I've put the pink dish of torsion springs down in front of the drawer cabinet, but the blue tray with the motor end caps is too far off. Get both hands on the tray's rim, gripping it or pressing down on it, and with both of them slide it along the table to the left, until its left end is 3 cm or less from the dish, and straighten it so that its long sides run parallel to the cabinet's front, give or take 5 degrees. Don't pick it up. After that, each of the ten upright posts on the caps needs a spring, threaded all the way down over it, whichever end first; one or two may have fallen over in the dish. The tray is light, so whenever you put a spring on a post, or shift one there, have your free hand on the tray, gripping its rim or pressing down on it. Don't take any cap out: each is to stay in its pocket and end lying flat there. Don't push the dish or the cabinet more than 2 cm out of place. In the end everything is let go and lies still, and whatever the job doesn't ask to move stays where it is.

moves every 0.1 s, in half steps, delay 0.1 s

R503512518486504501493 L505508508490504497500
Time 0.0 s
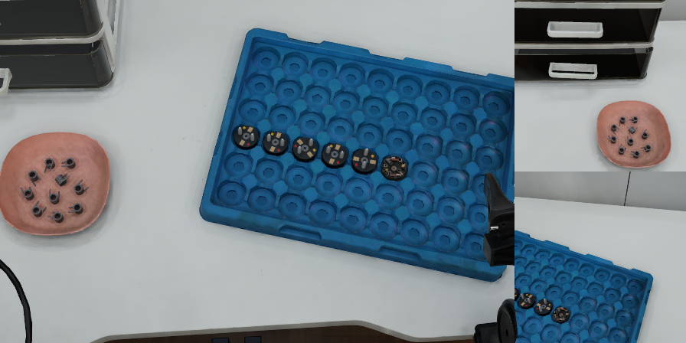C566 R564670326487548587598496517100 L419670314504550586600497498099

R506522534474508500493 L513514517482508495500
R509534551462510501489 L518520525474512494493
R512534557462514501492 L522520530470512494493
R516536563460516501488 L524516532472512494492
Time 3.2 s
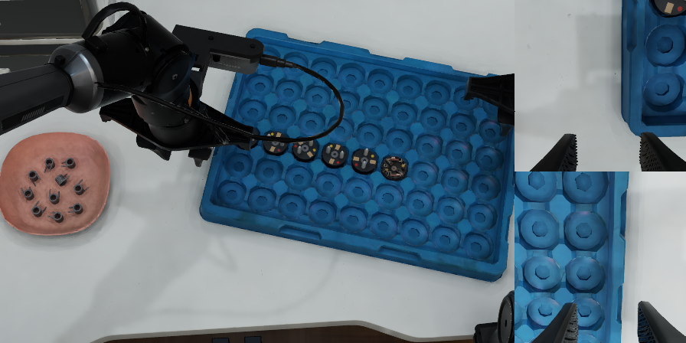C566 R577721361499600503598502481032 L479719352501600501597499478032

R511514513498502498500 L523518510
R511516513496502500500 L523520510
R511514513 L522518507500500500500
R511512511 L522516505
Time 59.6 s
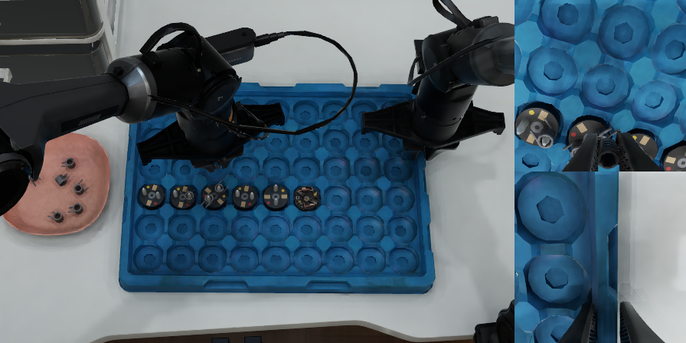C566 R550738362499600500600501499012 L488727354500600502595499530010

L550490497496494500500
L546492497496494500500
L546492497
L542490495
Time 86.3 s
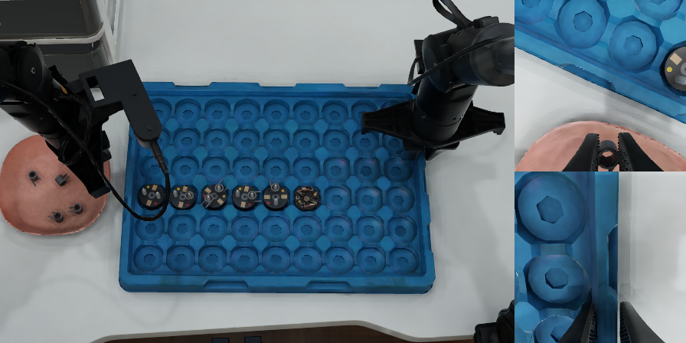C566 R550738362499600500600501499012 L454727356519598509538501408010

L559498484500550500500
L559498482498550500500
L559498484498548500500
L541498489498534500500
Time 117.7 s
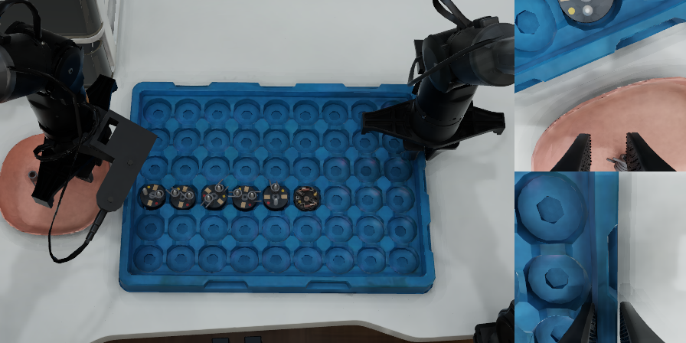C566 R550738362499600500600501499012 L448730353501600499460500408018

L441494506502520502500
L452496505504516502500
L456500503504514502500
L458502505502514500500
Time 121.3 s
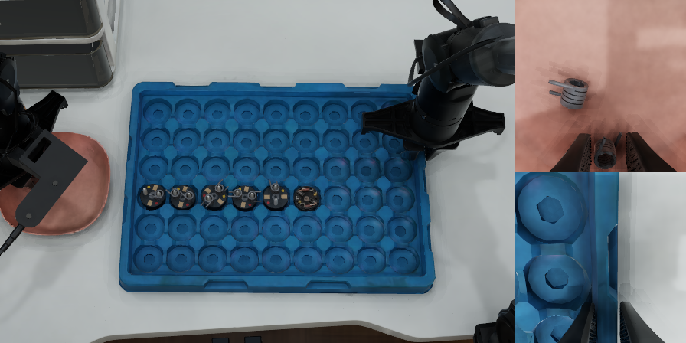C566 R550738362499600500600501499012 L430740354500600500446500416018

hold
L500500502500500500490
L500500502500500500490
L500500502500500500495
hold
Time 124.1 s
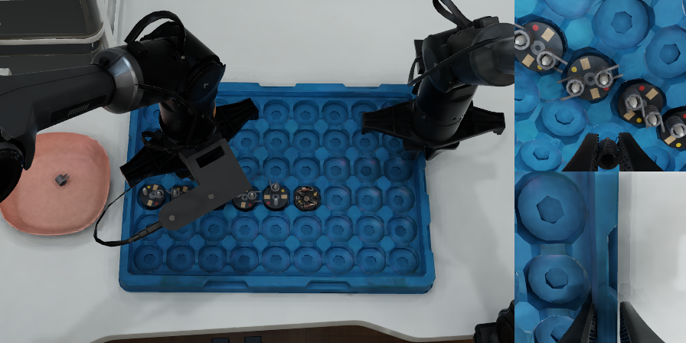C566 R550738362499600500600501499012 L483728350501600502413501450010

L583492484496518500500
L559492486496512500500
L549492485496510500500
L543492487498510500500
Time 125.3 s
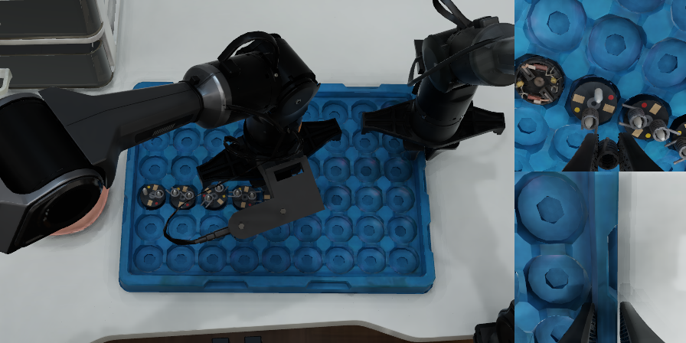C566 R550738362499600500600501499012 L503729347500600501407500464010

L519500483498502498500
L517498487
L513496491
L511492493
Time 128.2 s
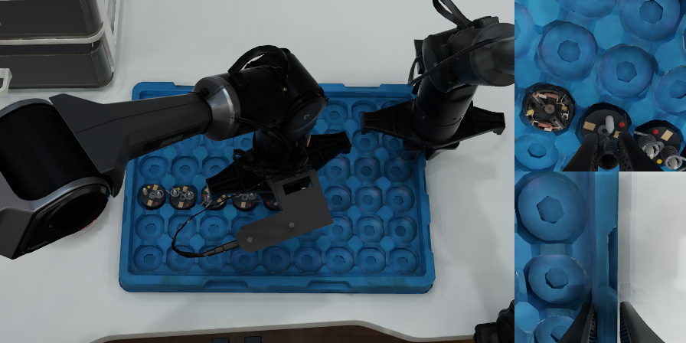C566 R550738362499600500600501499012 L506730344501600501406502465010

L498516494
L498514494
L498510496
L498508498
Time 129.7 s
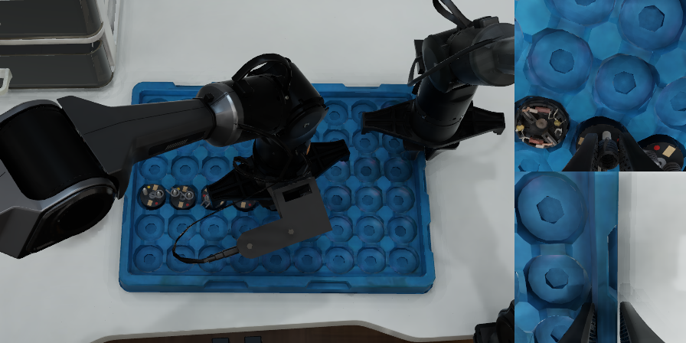C566 R550738362499600500600501499012 L506734344501600500406501465010

hold
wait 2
L500504500
L500508502
L500512502
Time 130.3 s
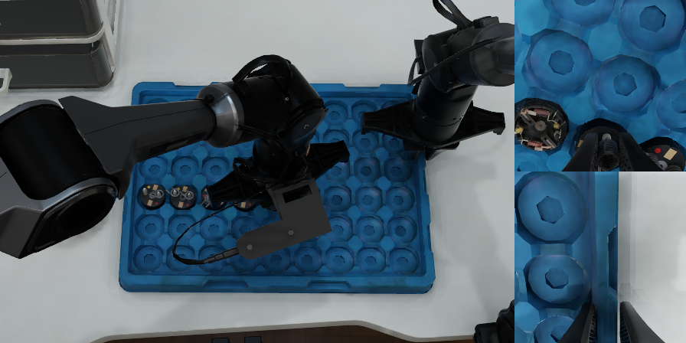C566 R550738362499600500600501499012 L506734343501600500406501465010

L500514502
L500508500500500500509
L498504500500500500509
L498500502500500500506
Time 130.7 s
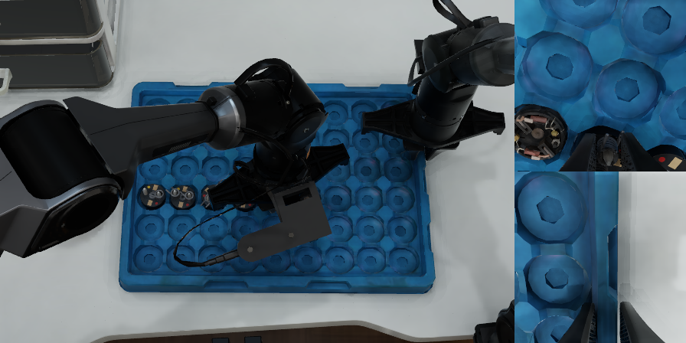C566 R550738362499600500600501499012 L506736343501600500406501465015

L500500502
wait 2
L500484502
L500470502
L474460504506496502500
L449450509512494503500
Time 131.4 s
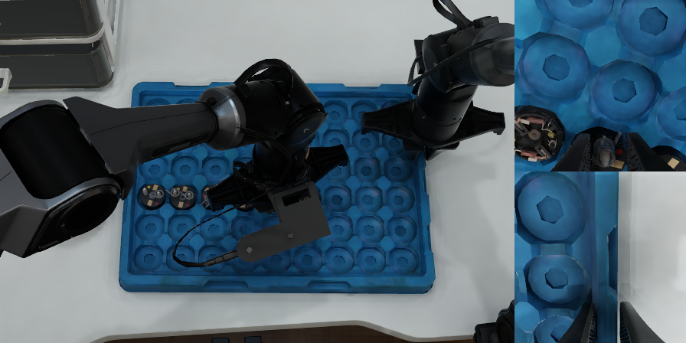C566 R550738362499600500600501499012 L505736343500600500406500465018

L425458513516490507514
L417472518520490507514
L412484522522488507508
L412490522522488507500
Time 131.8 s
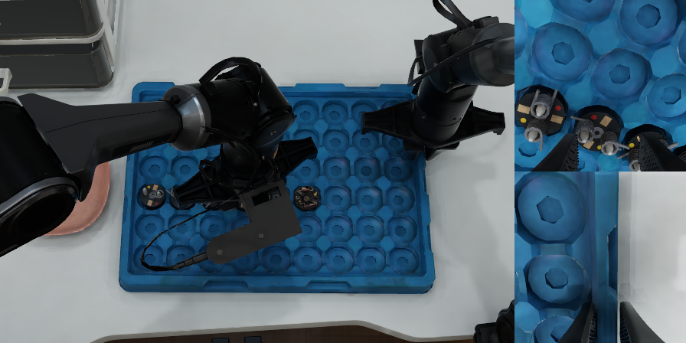C566 R550738362499600500600501499012 L496730343497600505408499461031

L414492524522490507500
L414492524522490507500
L414492522522490507500
L414492522522490507500
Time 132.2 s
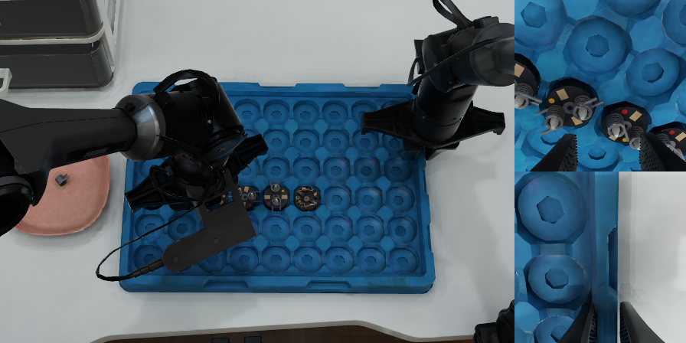C566 R550738362499600500600501499012 L479730345490598516411498455032

L414492522522490507500
L414492522522490507500
L414490522521490509500
L414490522521490509500
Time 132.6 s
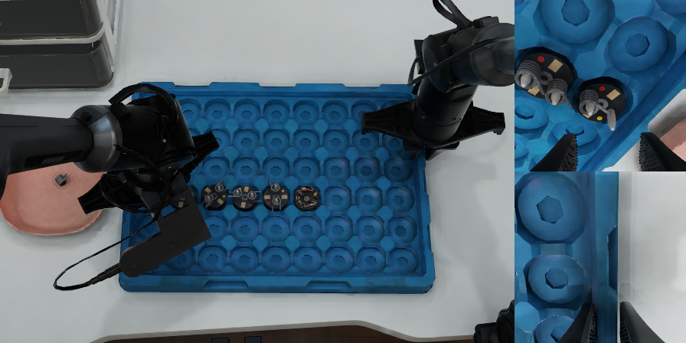C566 R550738362499600500600501499012 L467730347484596524413498450032

L414492520521490509500
L419492518520490507500
L441492516516494505500
L453496515512496505500
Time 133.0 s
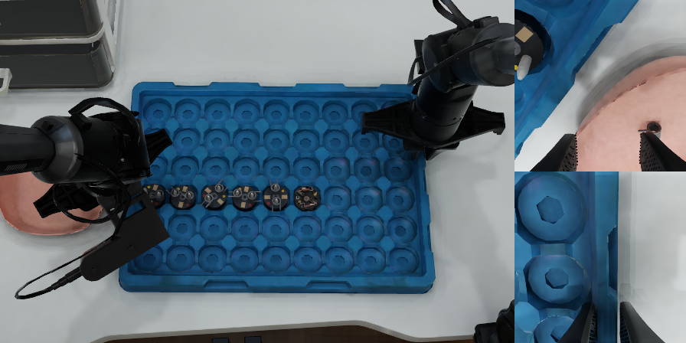C566 R550738362499600500600501499012 L451730349476591533417498444032

L461500513512496503500
L463502512510496503500
L469500512508498503500
L477502510506500500500
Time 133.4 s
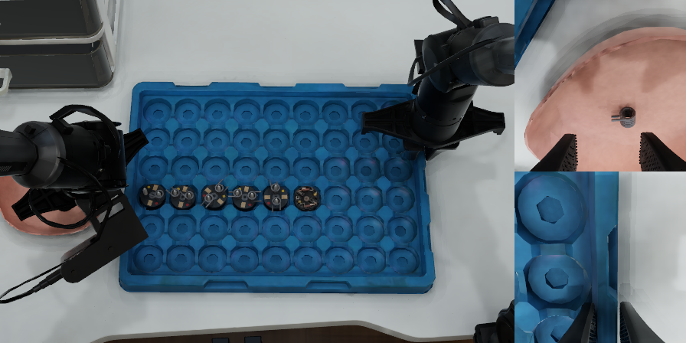C566 R550738362499600500600501499012 L445731350473589536419499442032

L483506509
L487508507
L489510507
L490512505
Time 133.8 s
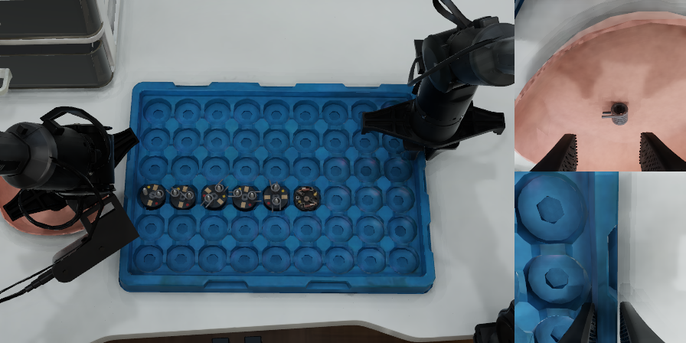C566 R550738362499600500600501499012 L442732351473589538419500442032

L488514503
L490510501
L494506502
L496504502
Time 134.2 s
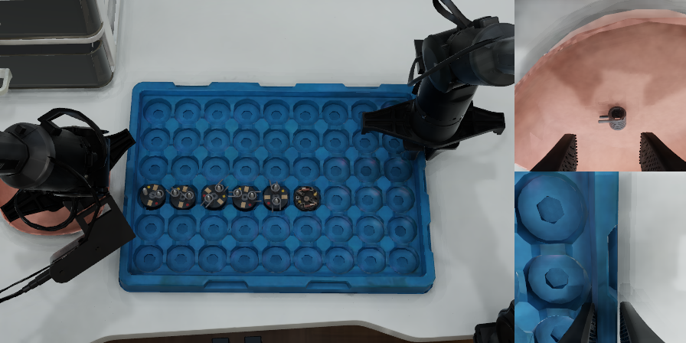C566 R550738362499600500600501499012 L441734352474589538419501442032

L496504502
L496502502
L496502502
hold
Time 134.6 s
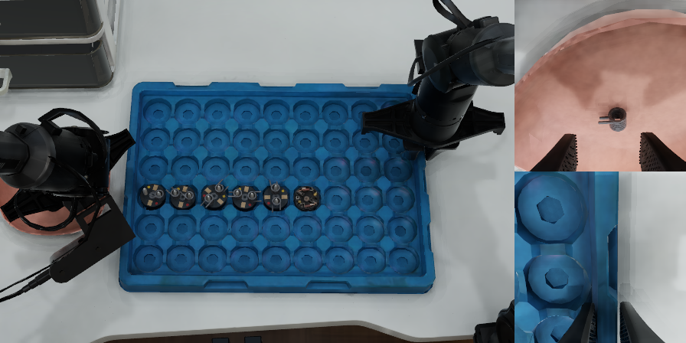C566 R550738362499600500600501499012 L441734352474589538419501442032

hold
hold
hold
hold
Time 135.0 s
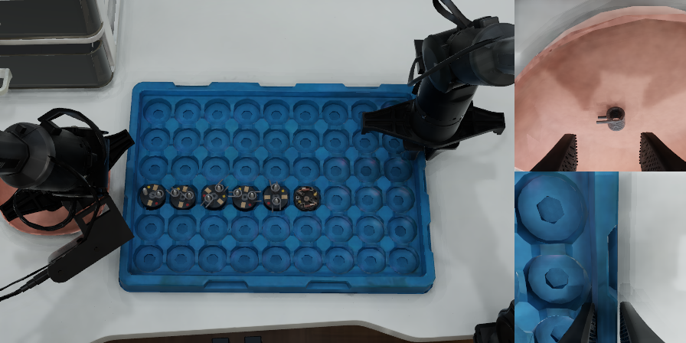C566 R550738362499600500600501499012 L441734352473589538418500442032

L498506502500490502500
L494510506500482502500
L493514510502480500500
L493510514502482500500
L493506512502488500500
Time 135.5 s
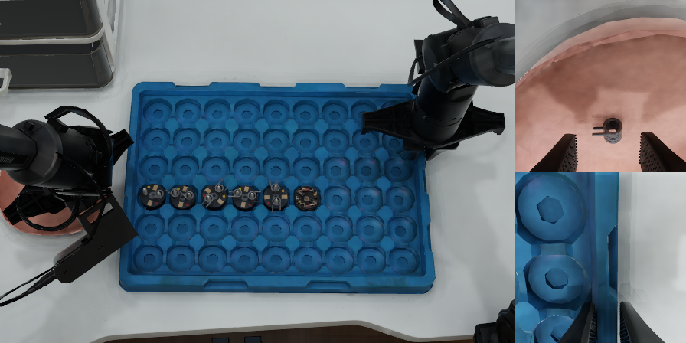C566 R550738362499600500600501499012 L440737352471589536422499437032

L495506512502494500500
L497508514
L499506514
L501506514
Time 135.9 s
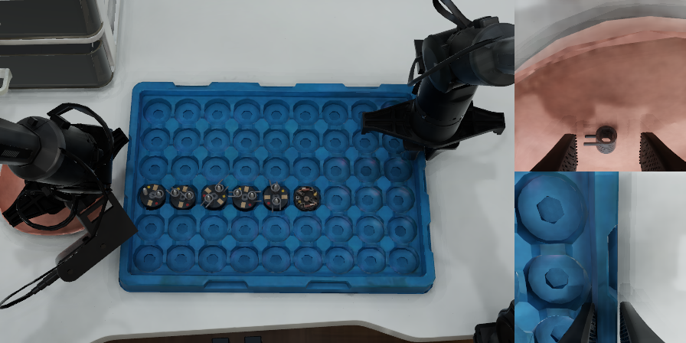C566 R550738362499600500600501499012 L439738352469589534425499434032

L503506514
L505504512
L507500513
L507500509
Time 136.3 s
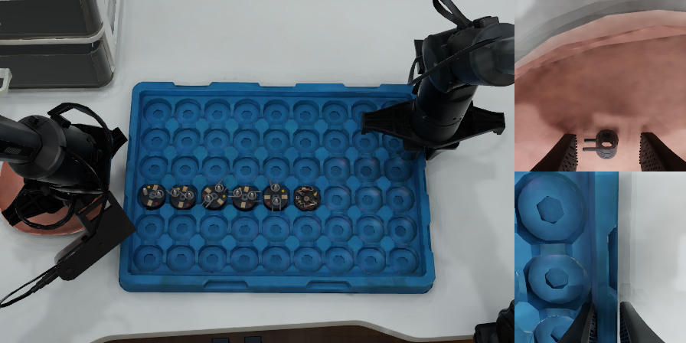C566 R550738362499600500600501499012 L438740353468588535425499434032

L507500509
L505500508
L506500506
L506500506
L506500504
L504500502
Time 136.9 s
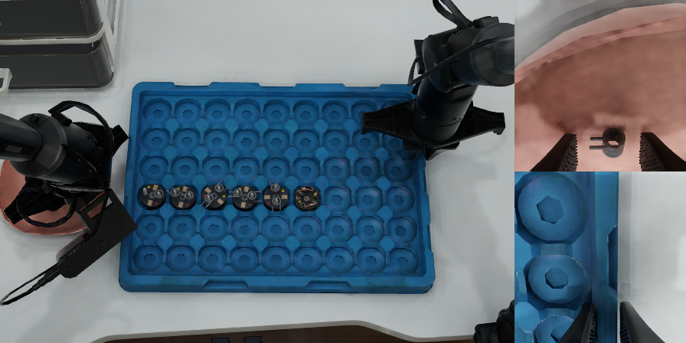C566 R550738362499600500600501499012 L438740354469588535425500434032

hold
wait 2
L500500500500500500495
L500500500500500500495
L500500498500500500495
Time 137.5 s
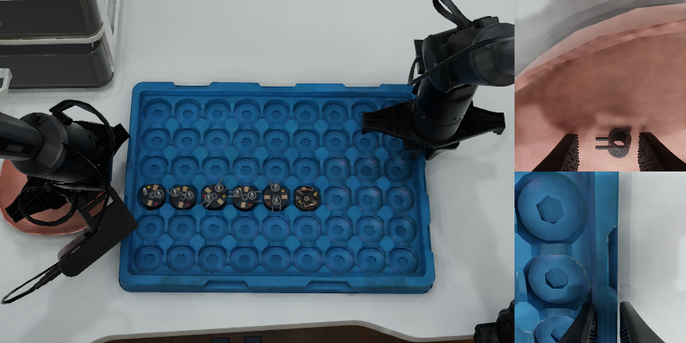C566 R550738362499600500600501499012 L439740354469588535425500434031

L500500498500500500495
L500500498500500500495
L498500498500500502495
L498500498500498502495
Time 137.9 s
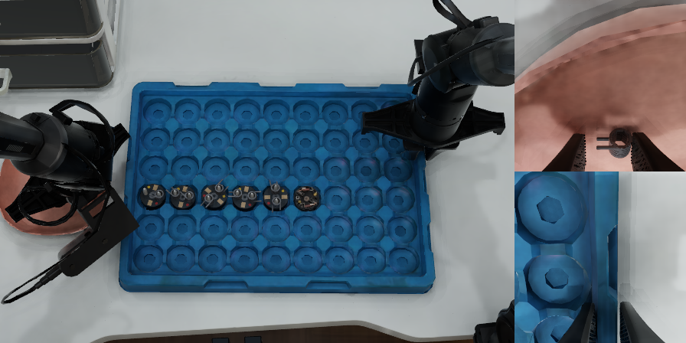C566 R550738362499600500600501499012 L439740354469588535425500434023

L500500498500498500495
L498500498500500500495
L498500500500500502495
L500500500500500500495
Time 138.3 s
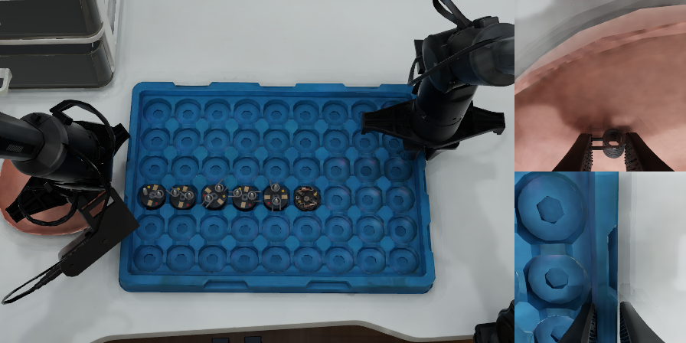C566 R550738362499600500600501499012 L439740354469588535425500434017

L500500500500500500495
L498500500500500500495
L498486498500500500509
L500472498
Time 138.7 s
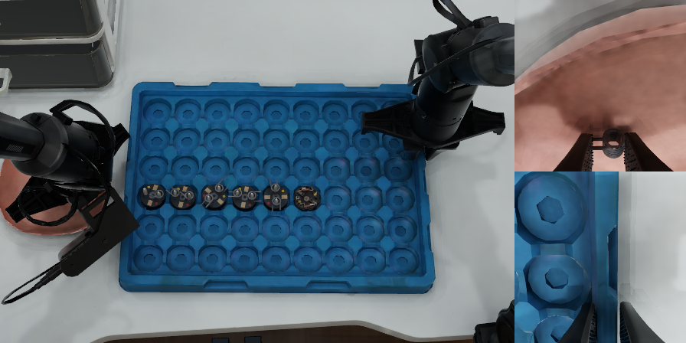C566 R550738362499600500600501499012 L439740354469588535425500434016

L500466500503498492500
L500464502507494484500
L498474502510488473500
L500484500513486463500
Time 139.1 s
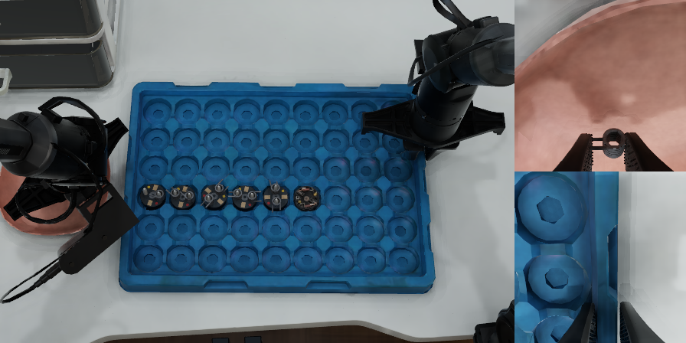C566 R550738362499600500600501499012 L439736354473589536426505433016

L502490500513482457500
L506490502511480455500
L508488505509480455500
L508488505507478456500
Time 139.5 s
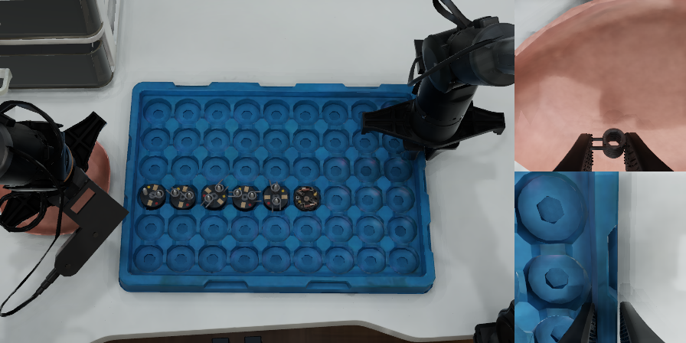C566 R550738362499600500600501499012 L439736353489592538437523426016

L508488505505478456500
L508488503503478456500
L508488503501476456500
L510488503501476456500
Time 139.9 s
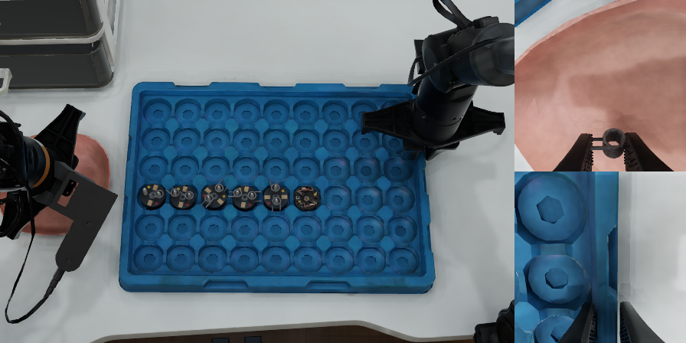C566 R550738362499600500600501499012 L440735353505592539454536419016

L510488503499474456500
L510488501499474456500
L510486501497474456500
L510486501495476458500
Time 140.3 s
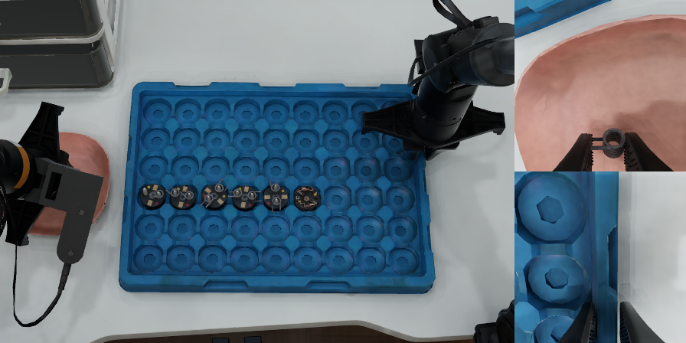C566 R550738362499600500600501499012 L441735353520590539476543413016

L510488501491476457500
L510492499489478457500
L508498495485478459500
L508500495483478459500
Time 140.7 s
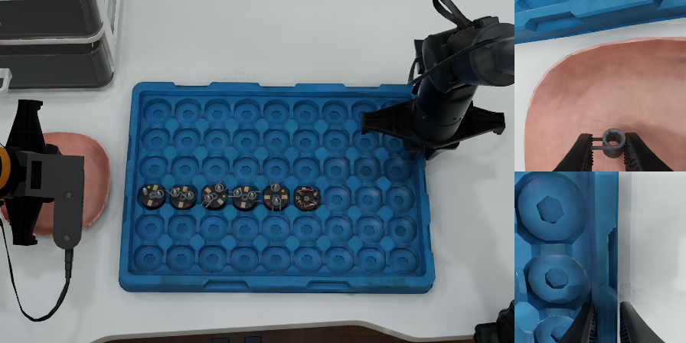C566 R550738362499600500600501499012 L441734353533586539495542410016

L508500495483478459500
L510500497483478459500
L510498499481480459500
L508498501481480459500
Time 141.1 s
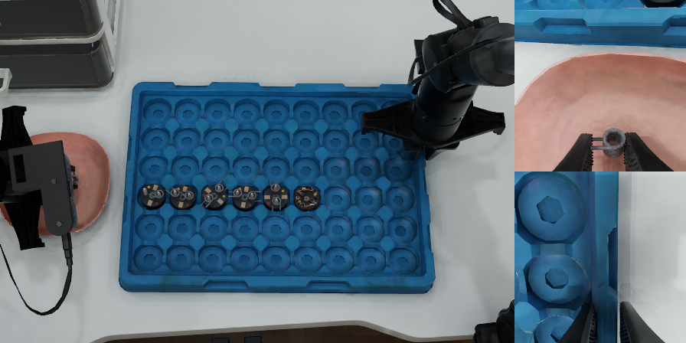C566 R550738362499600500600501499012 L442735352548581534518529406016

L508496503481482459500
L508494505481484461500
L506496506483484463500
L506498506482486465500
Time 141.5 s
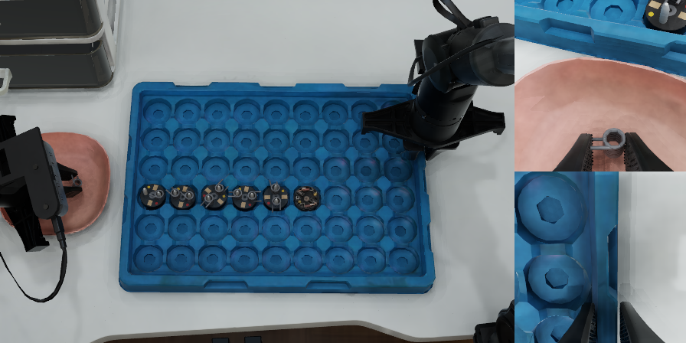C566 R550738362499600500600501499012 L443736351561573530533512406016

L504502506490490475500
L501504508497496486500
L501508508502498494500
L499508510
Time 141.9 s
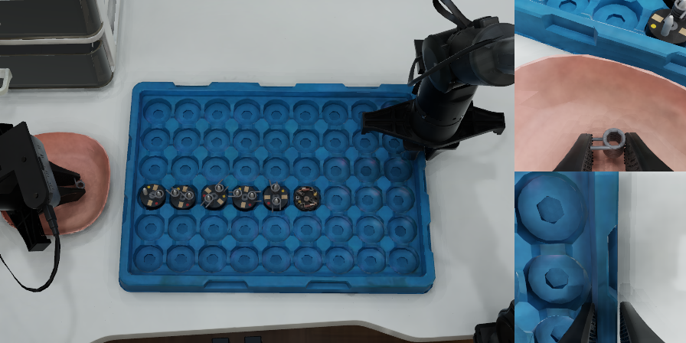C566 R550738362499600500600501499012 L444738350568568528538500408016

L499502510506500498500
L499496512506500498500
L497494512506498498500
L497492512506498498500
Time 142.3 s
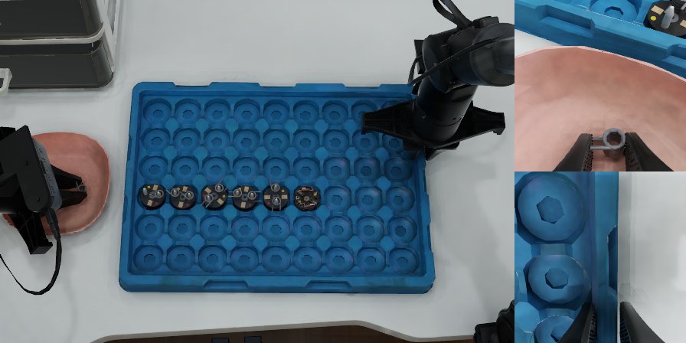C566 R550738362499600500600501499012 L444740350568568527538500407016

L499492512
L499492510
L499494508
L497494508
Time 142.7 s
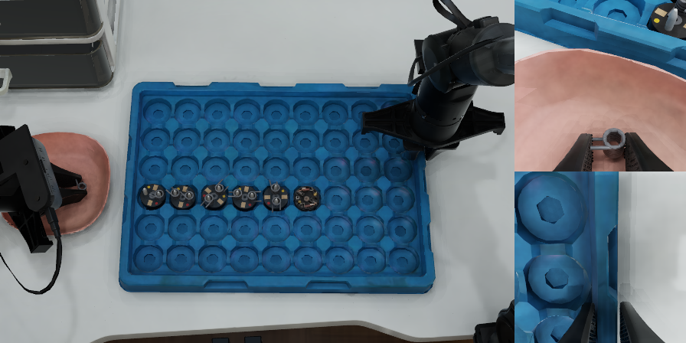C566 R550738362499600500600501499012 L444739351568568529538501408016

L498496506
hold
hold
hold
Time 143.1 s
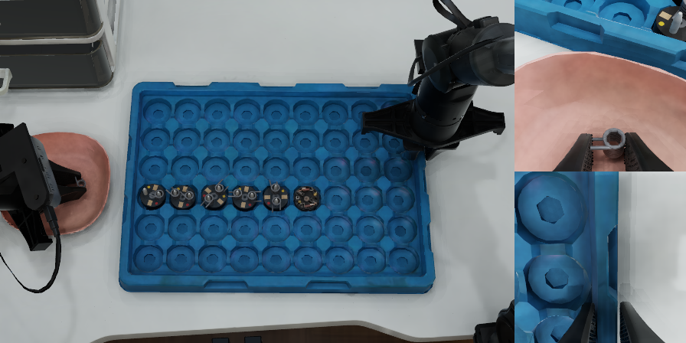C566 R550738362499600500600501499012 L444739351568567530539501408016

L500500500500500500514
L500500500500500500509
hold
hold
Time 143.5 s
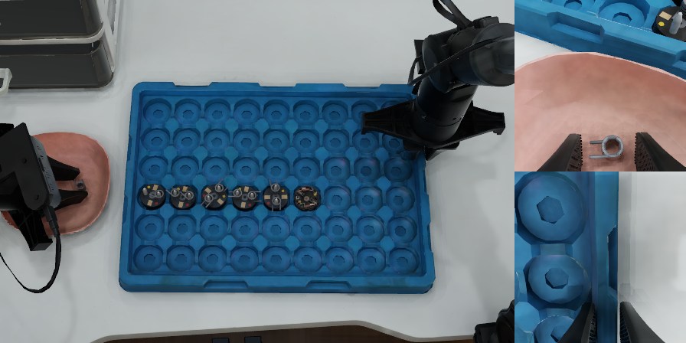C566 R550738362499600500600501499012 L444739351568567530539501408027

hold
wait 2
L500484500
L500470500
L500468498507504509500
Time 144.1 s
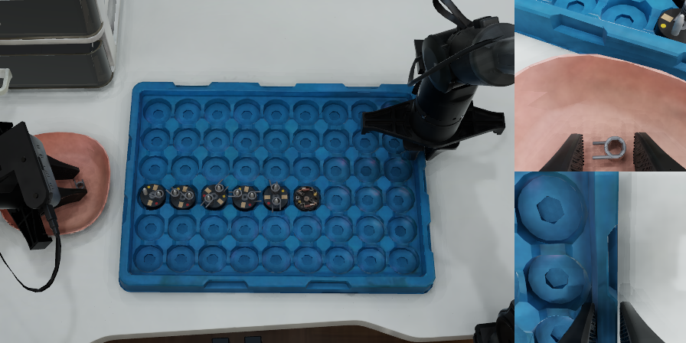C566 R550738362499600500600501499012 L444738352568567531539502408026

L502476494513506519500
L503488492518510529500
L501498488521510538500
L497500490521512540500
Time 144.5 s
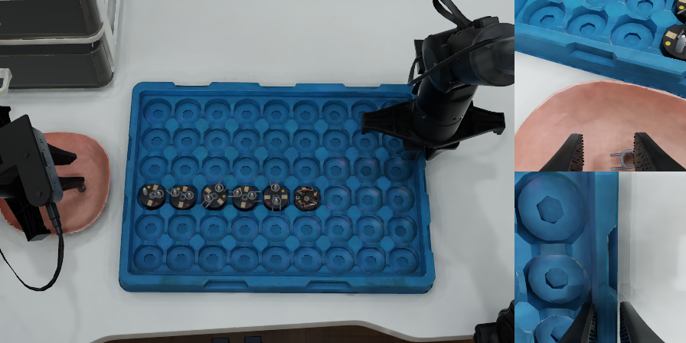C566 R550738362499600500600501499012 L444733354563569535535515408026

L495502492521514542500
L495502490521514542500
L495500492521516542500
L495500490519518541500
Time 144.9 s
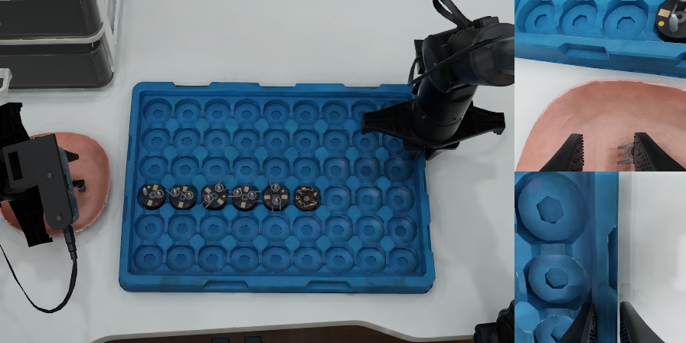C566 R550738362499600500600501499012 L444732353552575540524532408026

L495500490517518541500
L495500490515518541500
L493500489513520541500
L493504487511522543492
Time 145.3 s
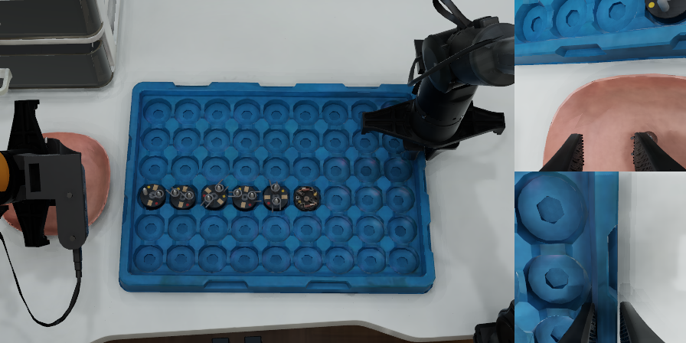C566 R550738362499600500600501499012 L445730353539580546503549413026

L495506488507524543492
L497508488503524542500
L497506492499524542500
L498502496497524544500
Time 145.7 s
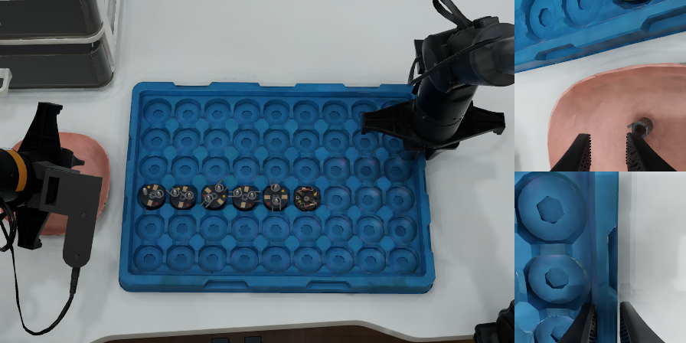C566 R550738362499600500600501499012 L445730352529584546482552416018

L498502496495524544500
L496502494493524544500
L496502494491524543500
L495506492483524541500
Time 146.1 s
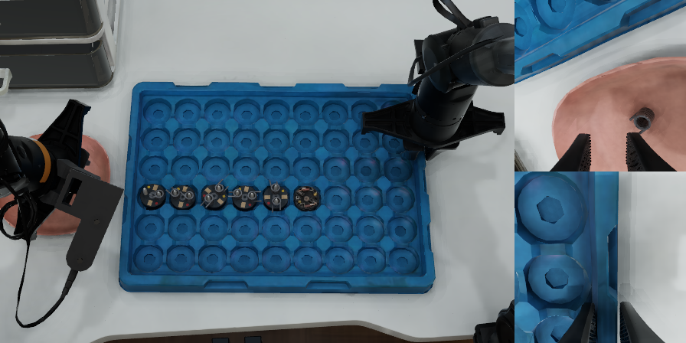C566 R550738362499600500600501499012 L446730353515590542456544421018

L491510489475520540500
L489512485464516534500
L487512481456514527500
L490512477449510515500
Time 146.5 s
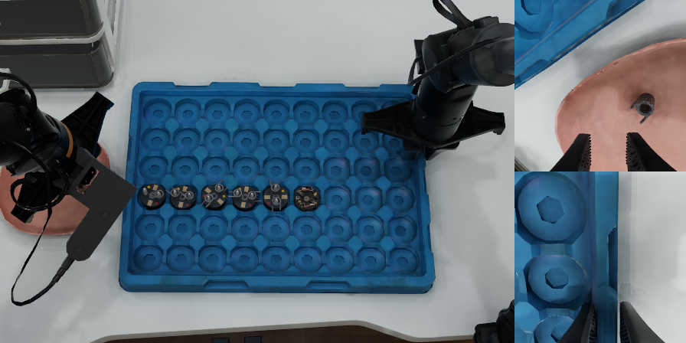C566 R550738362499600500600501499012 L447730354502595532441527423018

L490512477445506506500
L492516477456504501500
L494520478468502500500
L494524478476502500500
